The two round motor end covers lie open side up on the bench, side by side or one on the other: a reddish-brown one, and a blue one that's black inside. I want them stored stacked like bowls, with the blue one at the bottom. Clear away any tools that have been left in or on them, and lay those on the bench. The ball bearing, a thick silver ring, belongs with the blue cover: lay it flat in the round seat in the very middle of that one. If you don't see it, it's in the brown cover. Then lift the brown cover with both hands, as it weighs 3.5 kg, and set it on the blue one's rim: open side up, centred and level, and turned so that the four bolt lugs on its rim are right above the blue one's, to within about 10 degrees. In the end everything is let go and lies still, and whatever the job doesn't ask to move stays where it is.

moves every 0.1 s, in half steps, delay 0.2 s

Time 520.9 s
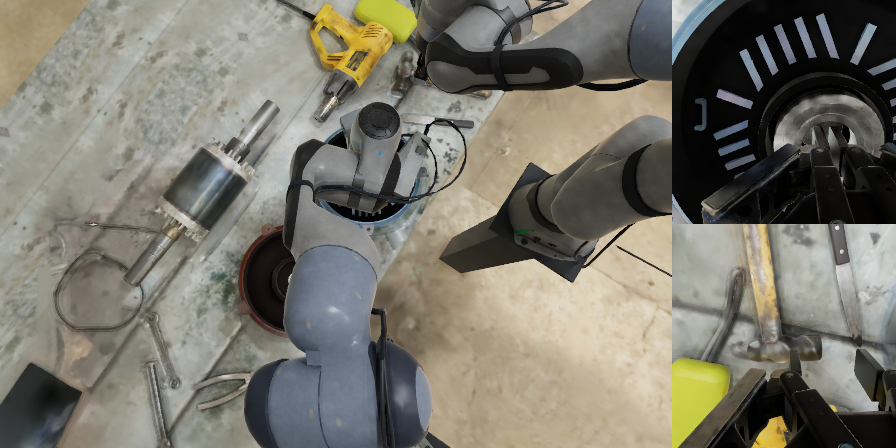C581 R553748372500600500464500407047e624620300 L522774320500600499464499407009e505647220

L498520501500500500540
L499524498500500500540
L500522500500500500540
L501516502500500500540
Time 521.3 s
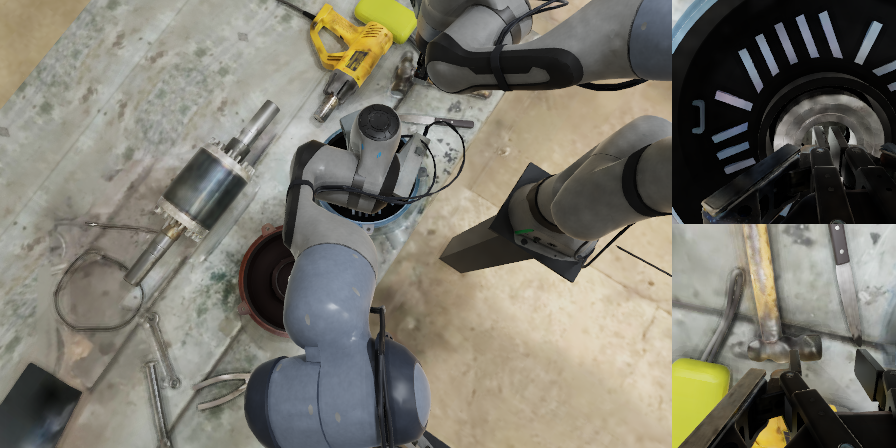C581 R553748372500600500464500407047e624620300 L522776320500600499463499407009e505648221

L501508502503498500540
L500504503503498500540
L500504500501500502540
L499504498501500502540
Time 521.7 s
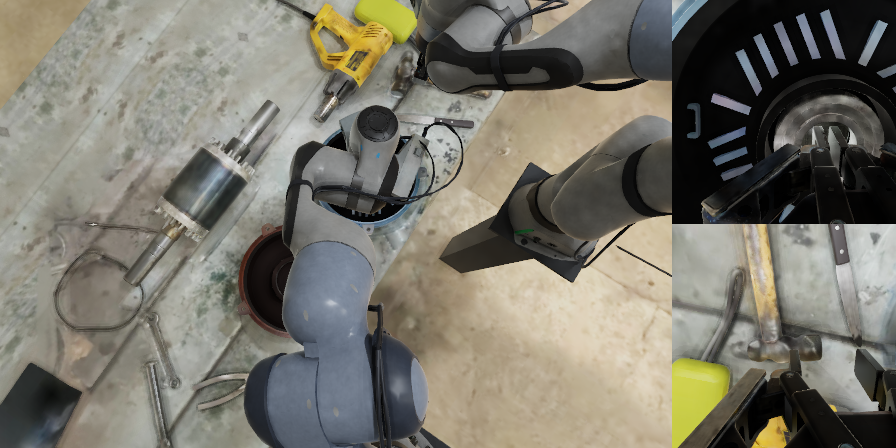C581 R553748372500600500464500407047e624620300 L522778320500600499463500407009e505649221

L500504497500500500540
L500504497500500500540
L500504497500500500540
L500504497500500500540
L499504498500500500540
L499504498500500500540
L499504498500500500540
L499504498500500500540
L499502498500500500491
L499502498500500500491
L500502497500500500491
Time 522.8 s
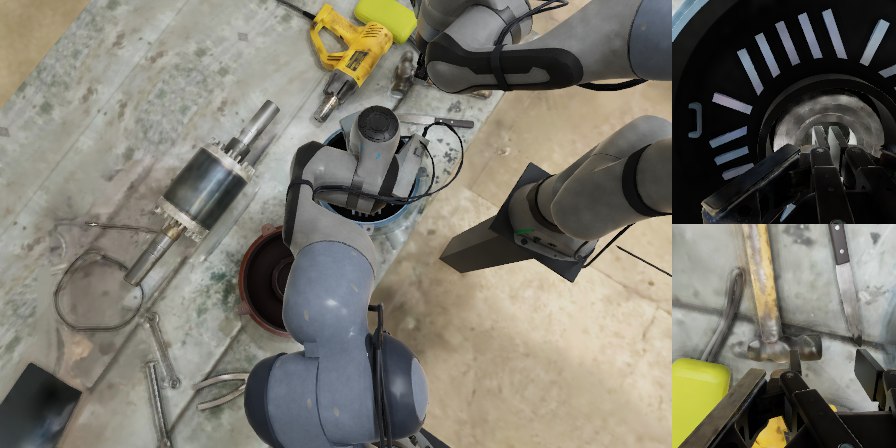C581 R553747372500600500464500407047e624620300 L522778320500600500463500407009e505649222

hold
hold
hold
L501502494
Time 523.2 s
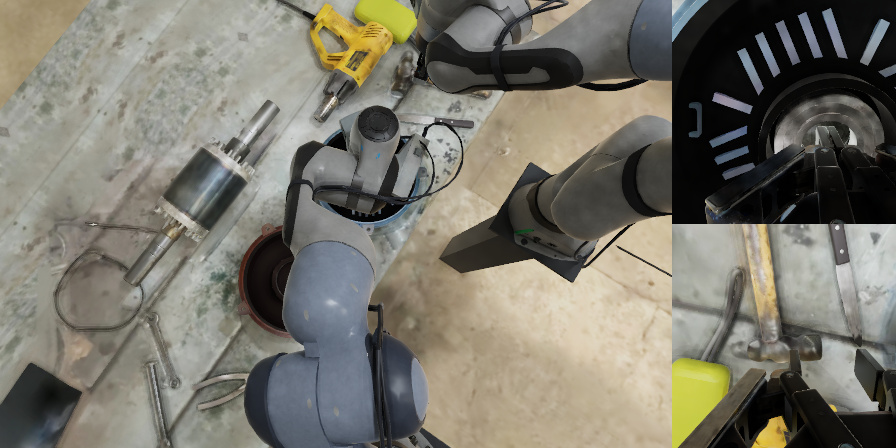C581 R553748372500600500464500407047e624620300 L522778320500600500463500407002e505649222

L501502494
L501492494
L501480494
L501468494
L501458492
L499432488
L498408484
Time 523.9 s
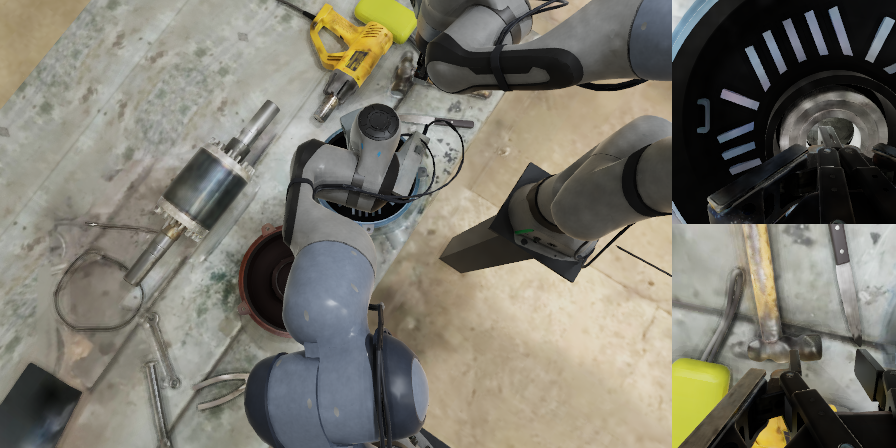C581 R553748372500600500464500407047e624620300 L522777322500600501463501407000e505649221

L498416480
R489500488 L495410469
R479500473 L494408460
R474500467 L493418456495502496500
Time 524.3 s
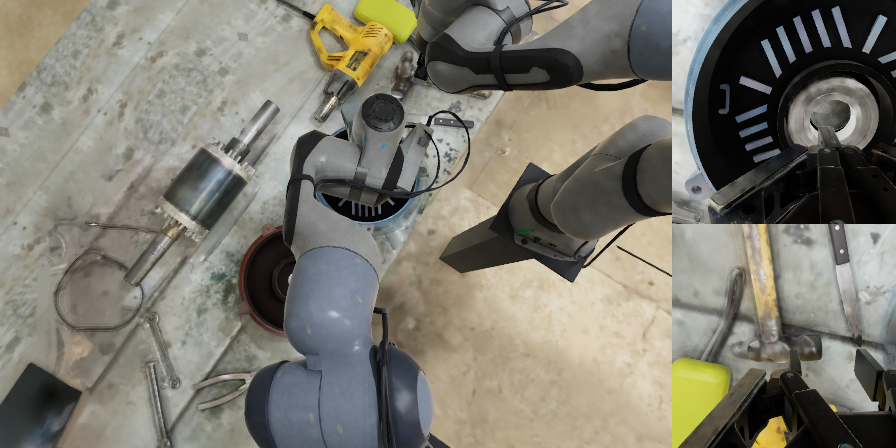C581 R553748372500600500464500407047e624620300 L522767324499600502464501407000e506646218

R463500448 L482428437495502496514
R452500431 L473440416495502496500
R444500420 L465460395493504497506
R439500413 L459472382493504497495
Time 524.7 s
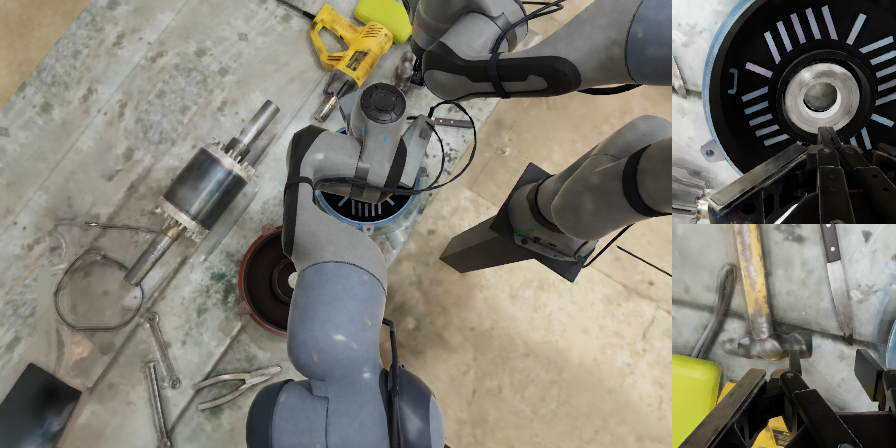C581 R550748368501600501465501406047e624620299 L520756322499600503465502406006e507640213

R438500412 L457482379496504498500
R439502413 L458488381
R440502415 L458490381499502498506
R440502415 L456490382499502498506
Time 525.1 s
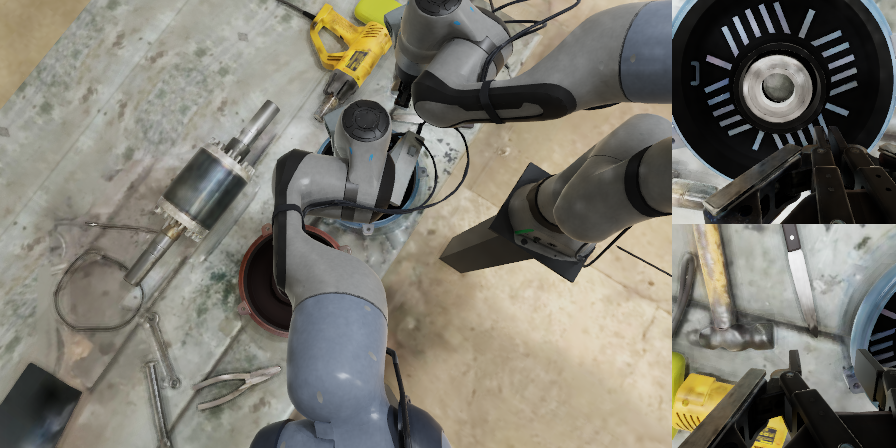C581 R542748357501600502466502406047e623620298 L514752311499600501465500406007e509634204

R437502414 L457490383500502500509
R437502414497504502500 L456490385
R435502414494504502500 L454490386500500503506
R430502415494504502500 L454490386
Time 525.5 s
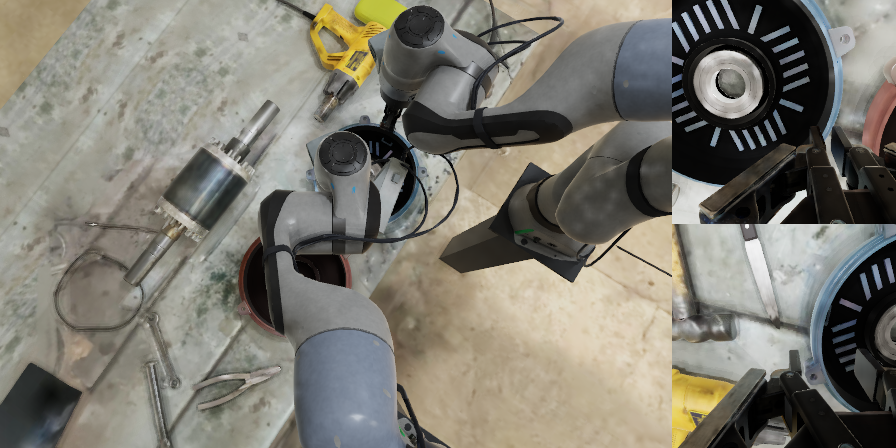C581 R535748346501600502466502406047e623620296 L507752298501600500465500406015e513628195

R427502414494504502500 L453488389500500503506
R425506414493504500500 L453488391
R423510412492504499500 L450488391502502503506
R422514410492504499500 L449490392
